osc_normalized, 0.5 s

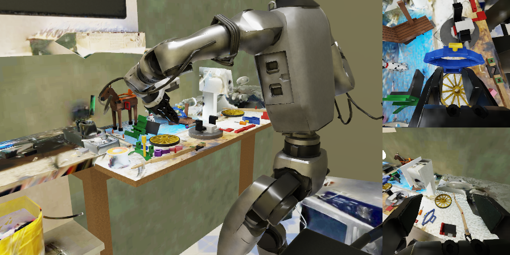R 164 -276 203, 90 36 -26, 37 -93 -3, 82. L 258 141 67, -5 -68 -73, -99 14 -6, 28. Camera -363 749 302, 64 -71 -29, -74 -67 0

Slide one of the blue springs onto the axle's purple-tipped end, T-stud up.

[0.000, 0.000, 0.000, 0.000, 0.000, 0.000, -1.00, -0.109, 0.049, -0.011, -0.210, 0.072, 0.073, 1.00]
